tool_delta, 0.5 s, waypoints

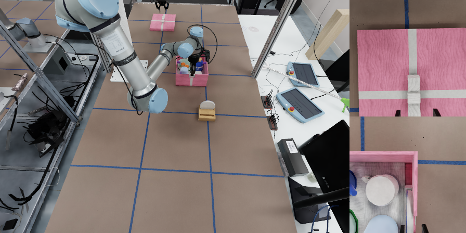R 125 872 971, 0 100 2, -2 2 -100, 28. L -121 889 1882, -1 100 -1, -100 -1 5, 49. Camera 1004, 0 83 56, 100 0 0

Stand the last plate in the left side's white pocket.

R547660466502500501505 L500500500500500500499
